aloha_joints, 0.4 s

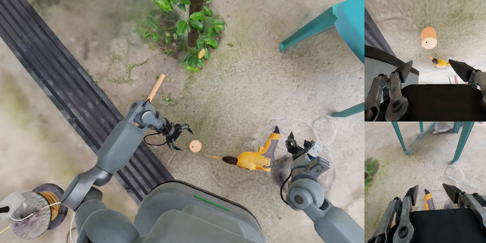R joints -44 28 -37 117 89 4 53, 419 -247 235, 65 -2 -76, -19 -97 -14, 66. L joints 72 -52 -21 -91 -164 16 -83, 240 188 158, -19 -62 -76, 96 -29 -1, 90. Camera 281 95 1189, 4 14 -99, 34 -93 -12
[1.265, -0.905, -0.364, -1.586, -2.861, 0.272, -1.443, 0.89, -0.772, 0.480, -0.639, 2.036, 1.552, 0.065, 0.916, 0.65]

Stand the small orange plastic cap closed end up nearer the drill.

[1.267, -0.892, -0.376, -1.604, -2.872, 0.267, -1.458, 0.91, -0.772, 0.480, -0.639, 2.036, 1.552, 0.065, 0.916, 0.65]
